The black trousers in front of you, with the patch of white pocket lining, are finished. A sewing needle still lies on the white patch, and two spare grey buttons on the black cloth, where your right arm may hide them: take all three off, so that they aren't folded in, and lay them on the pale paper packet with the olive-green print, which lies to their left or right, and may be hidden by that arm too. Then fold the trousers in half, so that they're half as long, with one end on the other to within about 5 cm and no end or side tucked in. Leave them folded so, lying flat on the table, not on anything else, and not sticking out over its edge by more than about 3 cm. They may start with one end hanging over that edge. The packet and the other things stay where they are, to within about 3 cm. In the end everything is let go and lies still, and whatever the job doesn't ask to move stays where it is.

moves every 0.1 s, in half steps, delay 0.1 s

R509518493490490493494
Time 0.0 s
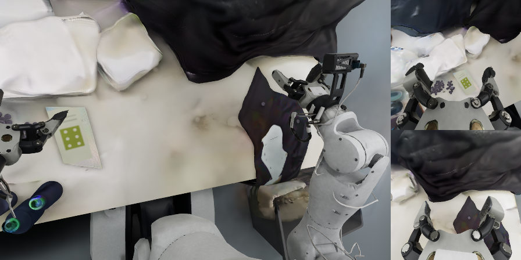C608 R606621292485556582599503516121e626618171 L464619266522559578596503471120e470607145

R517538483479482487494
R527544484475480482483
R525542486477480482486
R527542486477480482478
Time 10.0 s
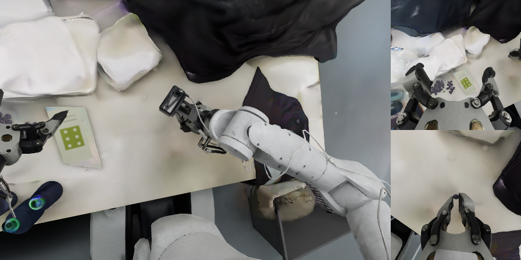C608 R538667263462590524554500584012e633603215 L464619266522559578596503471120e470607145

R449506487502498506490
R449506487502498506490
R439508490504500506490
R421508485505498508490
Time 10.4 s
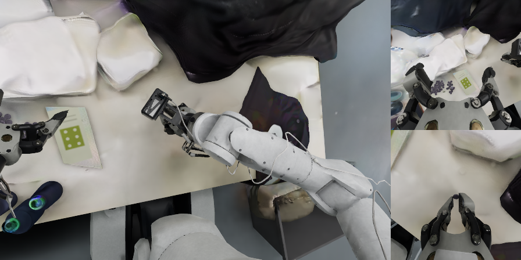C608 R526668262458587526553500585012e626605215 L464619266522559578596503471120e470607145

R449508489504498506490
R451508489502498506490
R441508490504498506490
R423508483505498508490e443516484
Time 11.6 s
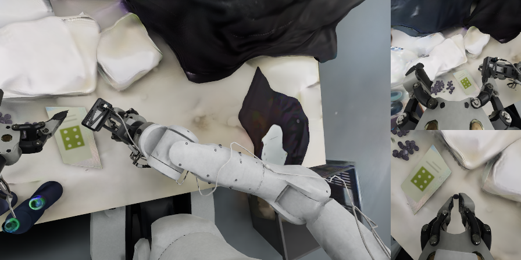C608 R491671259446577533552500586012e599609212 L464619266522559578596503471120e470607145

R451510487
R462512491
R460514491
R457510489
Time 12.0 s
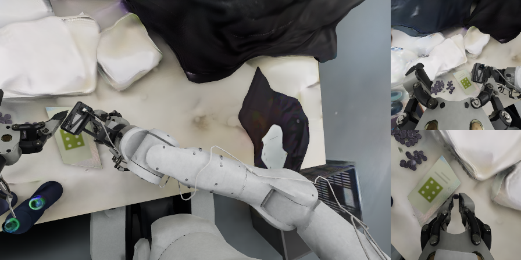C608 R482673257445577533551500586012e589607211 L464619266522559578596503471120e470607145

R464510492
R476510492
R482510493
R486512495
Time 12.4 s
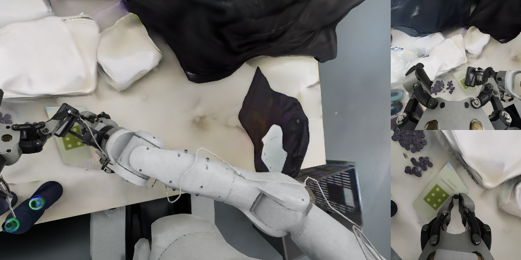C608 R476674257445576533551500586012e583605210 L464619266522559578596503471120e470607145

R486512495500500500504
R486512493500500500490
R486510493
R488510493
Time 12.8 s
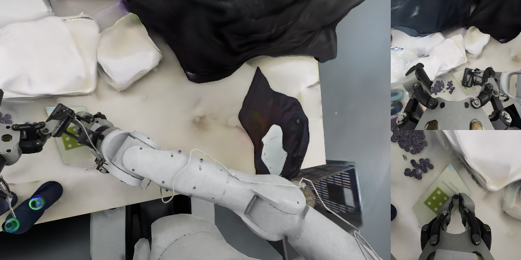C608 R474676256445576533552500586012e579604209 L464619266522559578596503471120e470607145

R490508493
R494506494500498500514
R496504496500498500514
R498502496500498500511
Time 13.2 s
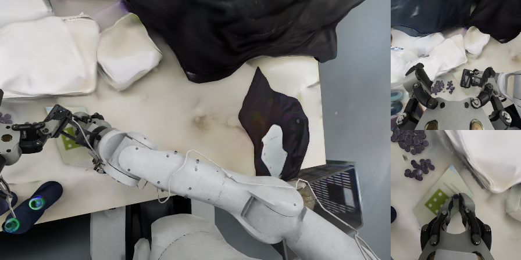C608 R473677256445577533551500586023e577603208 L464619266522559578596503471120e470607145

R498500496
hold
hold
hold
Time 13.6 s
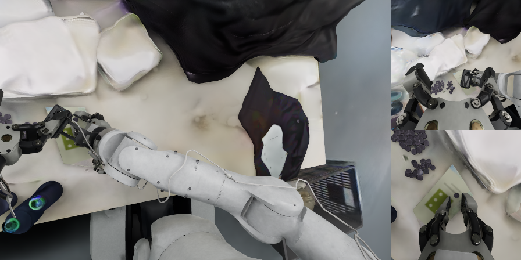C608 R473677256444576533551500586024e580604209 L464619266522559578596503471120e470607145

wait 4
R528490500498502498500
R556480500494504496500
R570476505494506494500
R570478505494506494500
R570480507494504496500
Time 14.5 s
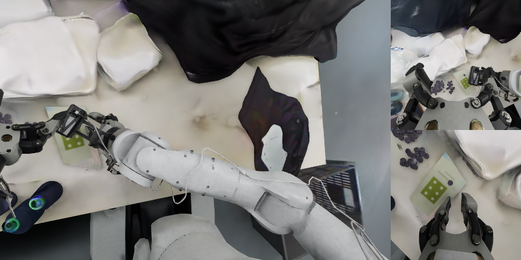C608 R485674255449580531553501585024e590607211 L464619266522559578596503471120e470607145

R576486509494506496500
R547490509
R546492505498504496500
R558492502496504494500
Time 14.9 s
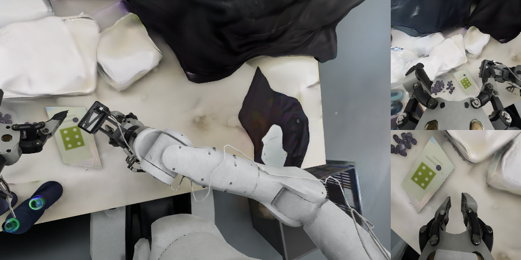C608 R496672255452583529555502584024e601609212 L464619266522559578596503471120e470607145

R576494507494506494500
R547492509
R545492509498504498500
R560492506496504496500
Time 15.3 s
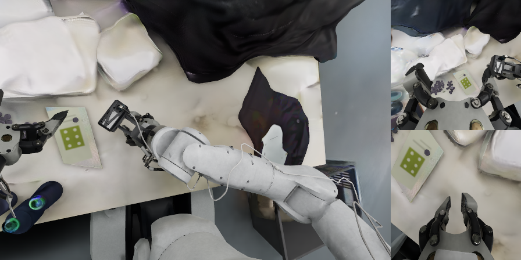C608 R509671255456585528557503582024e611610212 L464619266522559578596503471120e470607145

R578494509494506494500
R548494507496504496500e531504490
R546494507498504496500e529504486
R560496500494506496500
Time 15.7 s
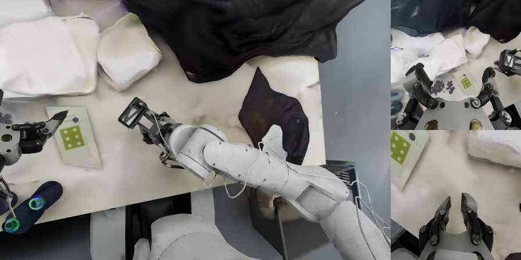C608 R519670256459587526559503581024e618610211 L464619266522559578596503471120e470607145

R578498505494506494500
R548496505498504496500
R546496503496504496500
R560494502494504496500
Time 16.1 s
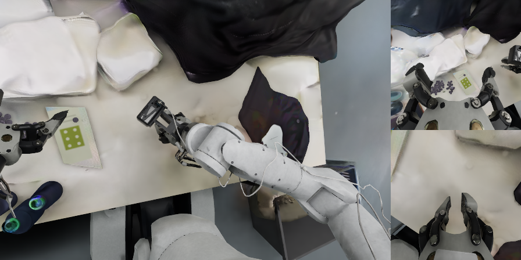C608 R530670255463590524561503579024e626609209 L464619266522559578596503471120e470607145

R580496507494506494500
R548498505498504496500
R546498503498504496500
R560496502494504496500
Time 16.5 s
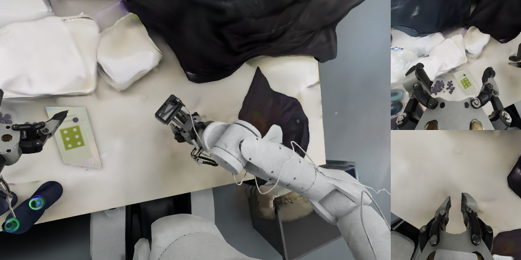C608 R542670256467591523563503578024e634607208 L464619266522559578596503471120e470607145

R578498505494506494500
R548498507498504496500
R546498503496504496500
R560496502494504496500
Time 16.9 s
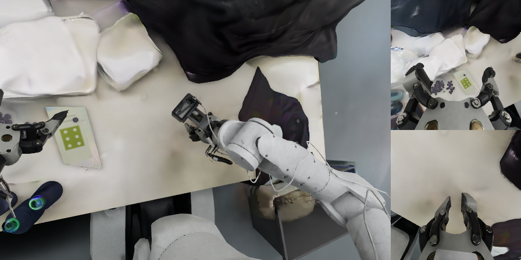C608 R553670256470593520565504576024e641604206 L464619266522559578596503471120e470607145

R580498507494506494500
R550498505498504496500
R548498503498504496505
R560498500494504494505
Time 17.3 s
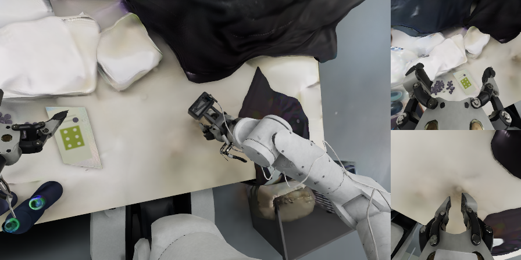C608 R564669256474595519567504574026e648601204 L464619266522559578596503471120e470607145

R580500505495506492500
R548498507
R548498505498504496500
R558498502494504496500
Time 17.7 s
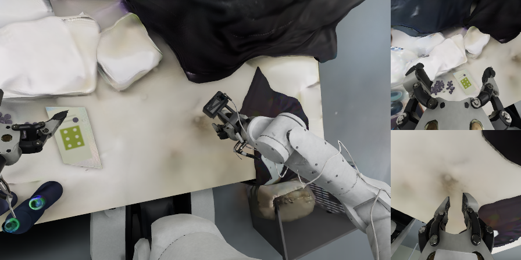C608 R576670256478596516569504573029e654598202 L464619266522559578596503471120e470607145

R578498505494506494500
R550498505498504496500
R550498505498504496500
R560498502494504496500e528470496
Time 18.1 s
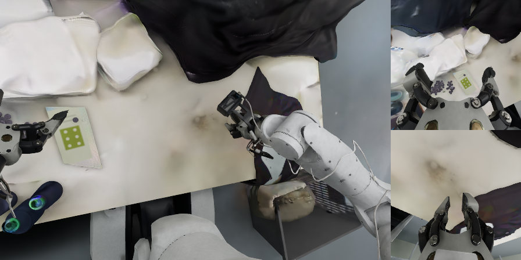C608 R587670256481597513570504571029e659593200 L464619266522559578596503471120e470607145

R578500507495506492500e532464494
R550500507498504494500
R548500505498504496500
R560500502496504496500
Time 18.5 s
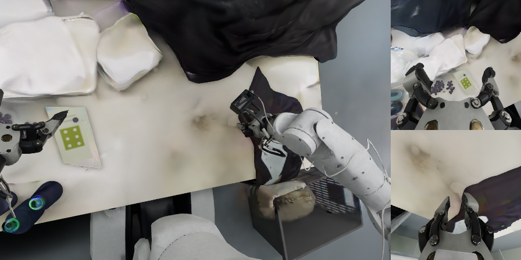C608 R599670257485598511572504569029e664589198 L464619266522559578596503471120e470607145

R580500505495506492500
R550498505496504496500
R550498507498504496500
R562498506496504494500
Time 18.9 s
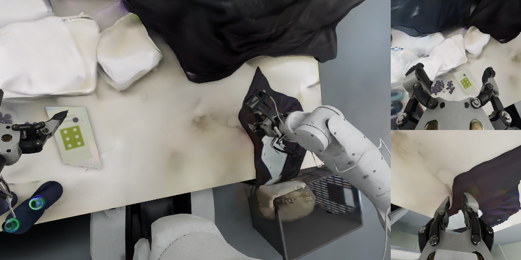C608 R610670257489599508574503567029e667585196 L464619266522559578596503471120e470607145

R582500507497506492500
R550498507498504496500
R550498507498504496500
R560500504496504496500
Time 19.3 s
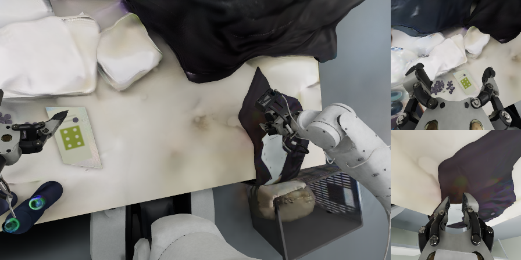C608 R621671256493600505575503566029e670581194 L464619266522559578596503471120e470607145

R582500507495508492500
R550498507498506494500
R548498507498504496500
R562500506496504496500
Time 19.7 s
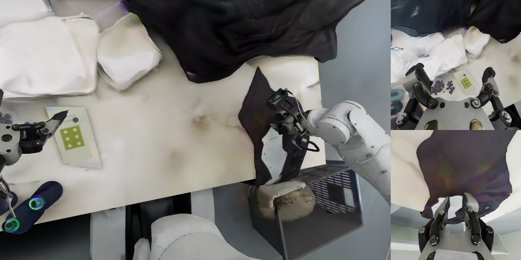C608 R633671257496600502577502564029e672578193 L464619266522559578596503471120e470607145

R582502507497506492500
R550500507498504496500
R548500507
R560500508
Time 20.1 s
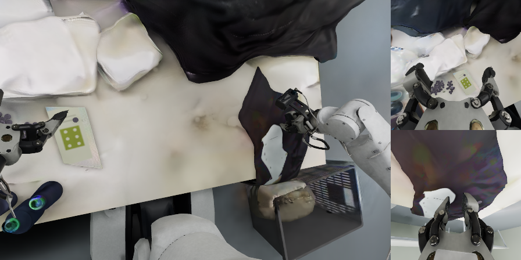C608 R644672257499600499578502563029e673576192 L464619266522559578596503471120e470607145

R576502507
R550502505
R538504503
R536504502
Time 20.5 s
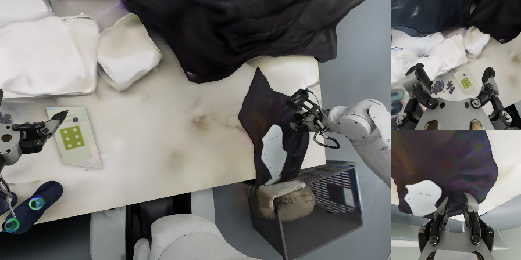C608 R656673258499600500578501562029e674574190 L464619266522559578596503471120e470607145

R538504503
R532504504
R524504504
R520502503
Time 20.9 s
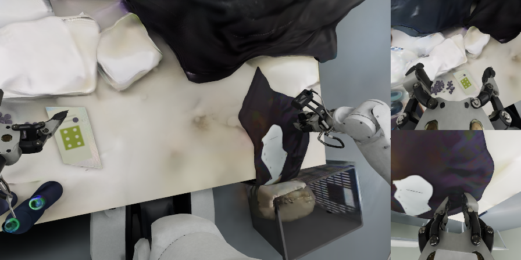C608 R661674258499600500578501562029e675573190 L464619266522559578596503471120e470607145

R518500503
R518500503
R518500503
R516502503
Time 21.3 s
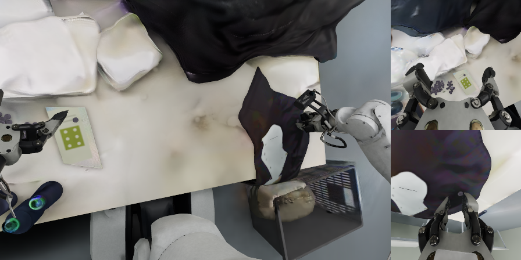C608 R664674258499600500578501562029e675573190 L464619266522559578596503471120e470607145

R512500505
R506500504
R502498504
R500498504
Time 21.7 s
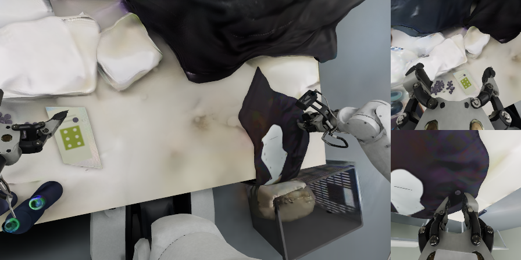C608 R666675257499600499579501562029e675573190 L464619266522559578596503471120e470607145

R500498504
R500498504
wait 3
R500504504
R500510506
R500512506
R500510502
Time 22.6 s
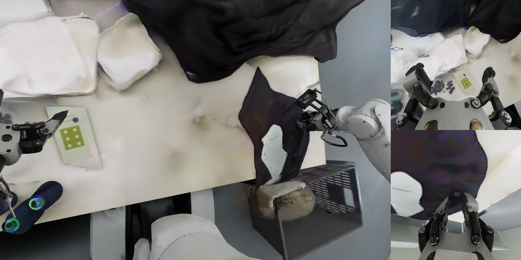C608 R666676259499600500579500562029e674574191 L464619266522559578596503471120e470607145

R500510500
R500510498
R500510498
R500512496
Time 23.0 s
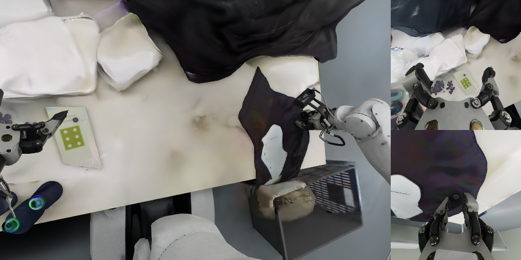C608 R666677259499600500579500562029e674575191 L464619266522559578596503471120e470607145

R500512496
R500500500
R500500500
hold
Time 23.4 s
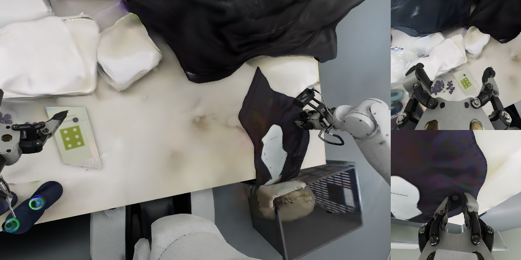C608 R666678260499600500579500562029e673576192 L464619266522559578596503471120e470607145

hold
R500502498500500500479
R500502498500500500479
R500502498500500500487
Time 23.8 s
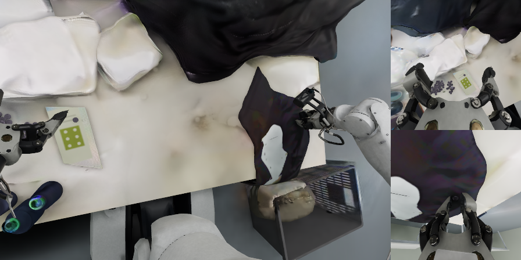C608 R666678260499600501579500562008e673576192 L464619266522559578596503471120e470607145

R500500498
hold
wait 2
R500478498
R502456498
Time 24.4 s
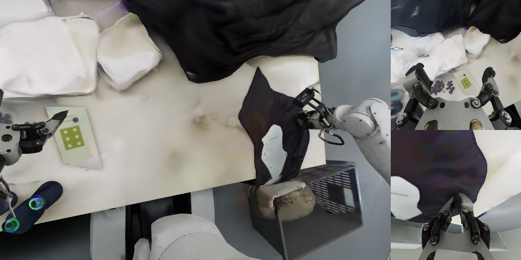C608 R665677259499600500579501562005e674575191 L464619266522559578596503471120e470607145

R504466504
R501484508
R498496504
R500498502
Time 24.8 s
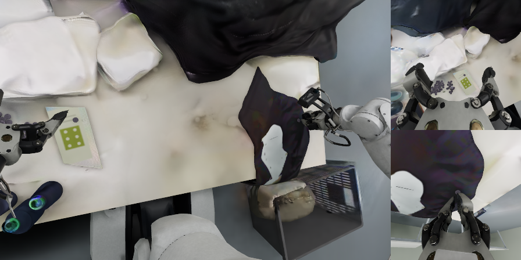C608 R666673259499600500579501562005e675573190 L464619266522559578596503471120e470607145

hold
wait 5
R504504500500500500522
R506508498500500500522
R506512496500500500514
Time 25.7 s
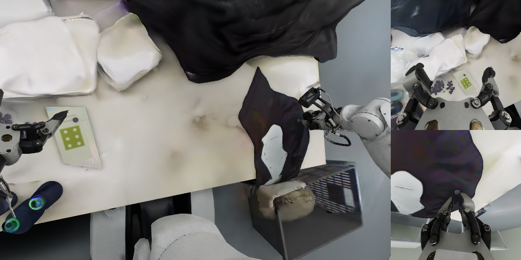C608 R667673260499600501579500561025e675573190 L464619266522559578596503471120e470607145

R504514494
R503512492
R498508494
R498504496
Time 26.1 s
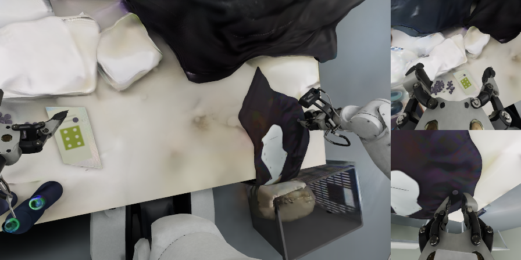C608 R668674259499600501579500561026e675573190 L464619266522559578596503471120e470607145

R498504496
R498504496
R498504496
R498502498
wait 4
R500506500496500504500
R500512500489500507500
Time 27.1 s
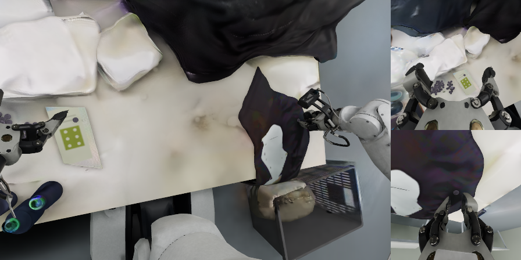C608 R667675258497600498579503562026e674575192 L464619266522559578596503471120e470607145

R500514502487502509500
R500508504491502507500
R502504504
R502504504
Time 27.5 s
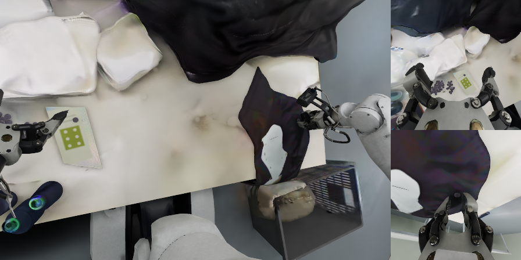C608 R667677259493600493579510561026e672577194 L464619266522559578596503471120e470607145

R500504502
R498504502
R500504502
R500506500
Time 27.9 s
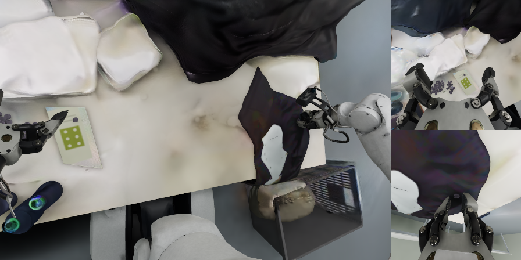C608 R667678259493600493579510561026e672578194 L464619266522559578596503471120e470607145

R500506500
R498506500
R500500500
hold
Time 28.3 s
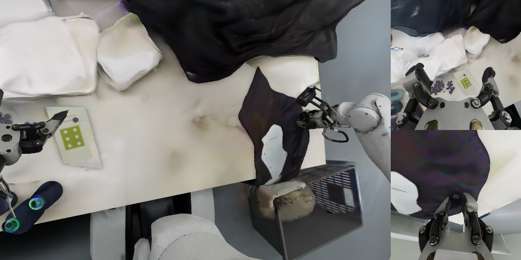C608 R667679259493600493579510561026e671578195 L464619266522559578596503471120e470607145

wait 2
R500500500500500500481
R500500500500500500481
R500500500500500500489
hold
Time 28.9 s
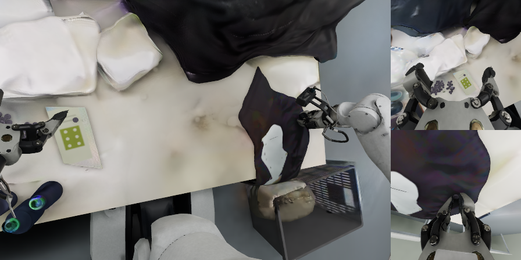C608 R667679259493600493579510561012e672578195 L464619266522559578596503471120e470607145

hold
hold
R500478500
R500456500
R504464504
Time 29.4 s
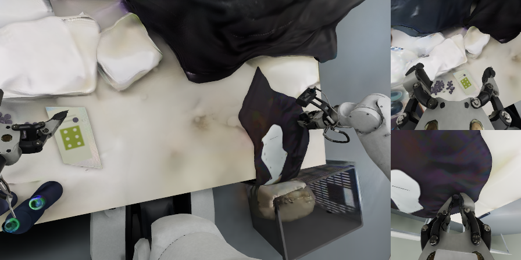C608 R667675258493599492579511561012e672577194 L464619266522559578596503471120e470607145

R503486508
R500498504
hold
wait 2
R470490500502498502490
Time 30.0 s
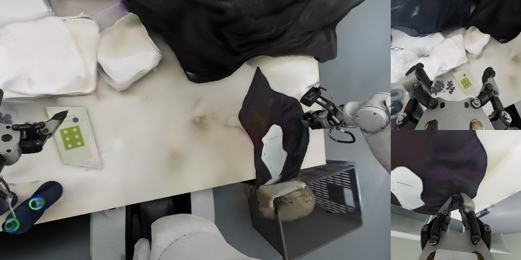C608 R667673259493599493579510561012e673575193 L464619266522559578596503471120e470607145

R442484498504494504490
R426482495506490506490
R456490495504494502490
R454494495502496502490
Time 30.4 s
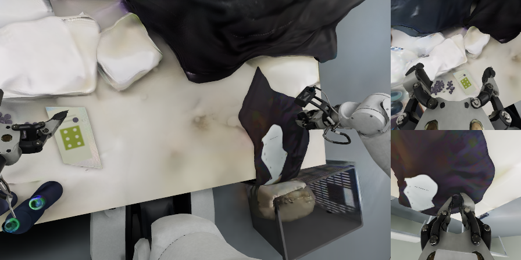C608 R656670259491599495576510565012e674574192 L464619266522559578596503471120e470607145

R442494494504494504490
R424494493504492506490
R452498493502494504490
R452500493502494504490
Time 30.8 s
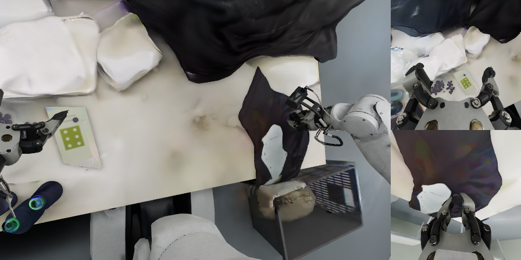C608 R645669258488599497573511567012e674575192 L464619266522559578596503471120e470607145

R440500492504494504490
R420500491504492504490
R449500491502494502490
R451502491502494504490
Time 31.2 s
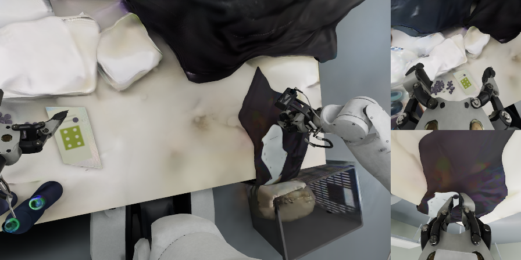C608 R633668257486599500570510571012e673576192 L464619266522559578596503471120e470607145

R442502492504494504490
R420500491504492506490
R448500493502494504490
R451502491502494504490
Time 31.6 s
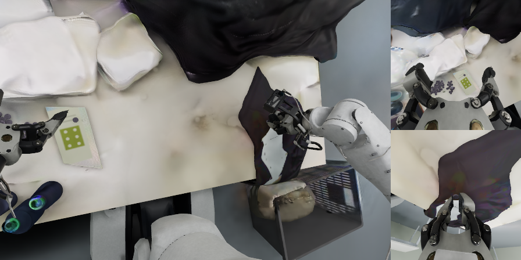C608 R622668257483599502567510573012e671579194 L464619266522559578596503471120e470607145

R440502492504494504490
R419502489504490506490
R451502491502494504490
R451502491502494504490
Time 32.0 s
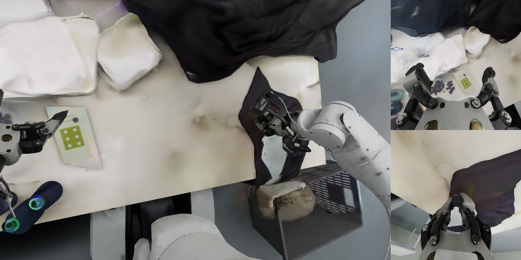C608 R610668256480598503564510577012e669583195 L464619266522559578596503471120e470607145

R440502492504494502490
R419502489504492506490
R449502491502494504490
R452502493502494504490
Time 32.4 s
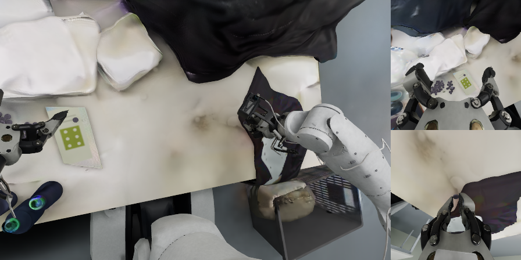C608 R599668255477597505560510579012e665587198 L464619266522559578596503471120e470607145

R440504492502494502490
R420502491504492504490
R448500493502494504490
R450500493502494504490
